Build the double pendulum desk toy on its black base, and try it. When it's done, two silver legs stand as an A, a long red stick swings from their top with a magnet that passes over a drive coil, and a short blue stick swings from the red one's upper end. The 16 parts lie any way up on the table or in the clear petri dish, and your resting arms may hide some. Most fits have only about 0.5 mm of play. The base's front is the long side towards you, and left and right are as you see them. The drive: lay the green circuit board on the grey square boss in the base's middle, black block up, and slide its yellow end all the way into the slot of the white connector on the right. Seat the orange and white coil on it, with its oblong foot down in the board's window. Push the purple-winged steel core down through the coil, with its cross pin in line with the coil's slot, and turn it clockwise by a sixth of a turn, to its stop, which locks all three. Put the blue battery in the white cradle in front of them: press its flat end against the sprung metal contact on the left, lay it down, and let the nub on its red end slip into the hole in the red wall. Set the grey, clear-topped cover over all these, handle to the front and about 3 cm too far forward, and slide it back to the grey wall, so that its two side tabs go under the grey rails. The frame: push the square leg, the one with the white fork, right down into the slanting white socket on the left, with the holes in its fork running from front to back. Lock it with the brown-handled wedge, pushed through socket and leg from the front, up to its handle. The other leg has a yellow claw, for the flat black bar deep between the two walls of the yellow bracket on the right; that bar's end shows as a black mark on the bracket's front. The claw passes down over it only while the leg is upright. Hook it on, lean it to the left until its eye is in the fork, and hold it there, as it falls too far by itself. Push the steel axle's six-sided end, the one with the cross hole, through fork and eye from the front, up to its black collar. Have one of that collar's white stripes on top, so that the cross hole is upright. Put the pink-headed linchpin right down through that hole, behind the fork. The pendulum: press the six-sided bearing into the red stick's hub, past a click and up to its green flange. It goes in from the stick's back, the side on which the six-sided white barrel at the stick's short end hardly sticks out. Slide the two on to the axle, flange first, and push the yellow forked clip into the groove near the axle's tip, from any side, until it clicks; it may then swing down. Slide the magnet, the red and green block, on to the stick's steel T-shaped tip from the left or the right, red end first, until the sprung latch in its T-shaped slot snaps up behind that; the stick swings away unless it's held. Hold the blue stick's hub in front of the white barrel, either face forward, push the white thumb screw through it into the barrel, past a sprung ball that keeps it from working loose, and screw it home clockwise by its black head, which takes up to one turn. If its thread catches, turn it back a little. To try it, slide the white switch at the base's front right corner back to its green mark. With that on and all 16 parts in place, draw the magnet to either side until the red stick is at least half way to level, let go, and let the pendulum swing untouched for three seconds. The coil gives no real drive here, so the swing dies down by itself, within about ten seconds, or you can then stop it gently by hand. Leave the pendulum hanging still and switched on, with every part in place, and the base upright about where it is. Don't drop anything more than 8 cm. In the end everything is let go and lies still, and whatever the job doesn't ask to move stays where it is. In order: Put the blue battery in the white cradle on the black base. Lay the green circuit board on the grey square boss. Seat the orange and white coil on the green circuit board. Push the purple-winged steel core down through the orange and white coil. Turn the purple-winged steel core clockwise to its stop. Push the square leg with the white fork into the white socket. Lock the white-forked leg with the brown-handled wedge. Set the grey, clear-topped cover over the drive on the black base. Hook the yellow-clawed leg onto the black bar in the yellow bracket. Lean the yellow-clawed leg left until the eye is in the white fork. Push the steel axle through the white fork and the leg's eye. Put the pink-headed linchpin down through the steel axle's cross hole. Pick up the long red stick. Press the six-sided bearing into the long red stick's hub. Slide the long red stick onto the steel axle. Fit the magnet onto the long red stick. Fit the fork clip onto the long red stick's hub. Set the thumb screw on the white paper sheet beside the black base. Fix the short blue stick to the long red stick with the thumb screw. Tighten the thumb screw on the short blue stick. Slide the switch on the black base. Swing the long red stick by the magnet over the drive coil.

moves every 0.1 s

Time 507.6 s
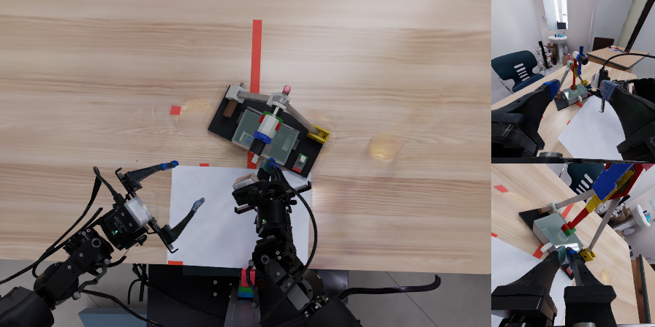C585 R507777281497546589580448530000e543738194 L475736266581505559559501419069e408699203

R478508514501497497500
R483508510500497497500
R490506504
R491506502499499499500
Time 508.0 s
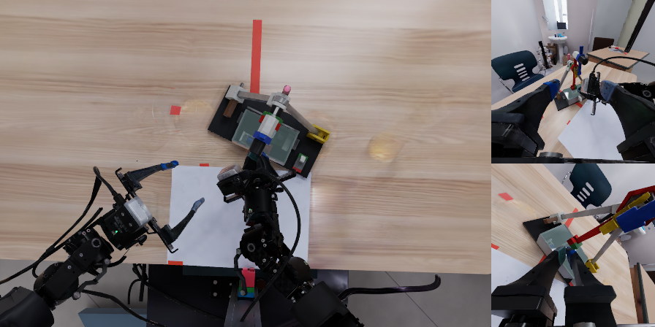C585 R501778286495543590577444531000e538739200 L475736266581505559559501419069e408699203

R490506503
R490505503499499499500e497499512
R492505502e500499511
R493505501499499499500
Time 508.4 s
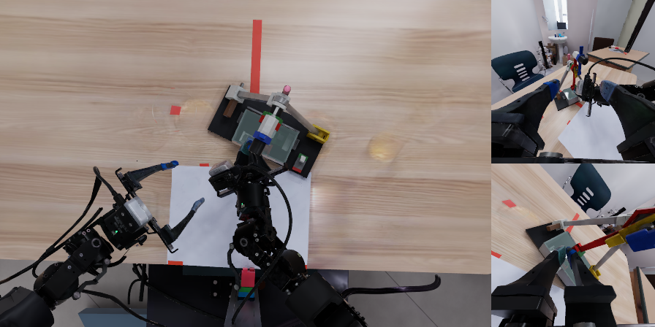C585 R498778288494541591576443531000e537739204 L475736266581505559559501419069e408699203

R495507500
R493506500498499499500
R492505501
R494505498
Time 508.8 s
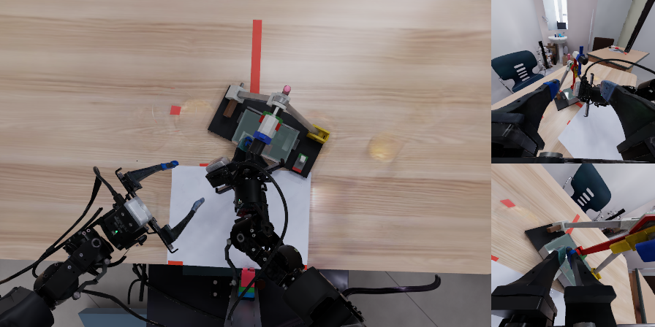C585 R497778290494541591575441531000e535738206 L475736266581505559559501419069e408699203

R497505496
R498505495
R498505495
R498504495
R498504495
R498504496
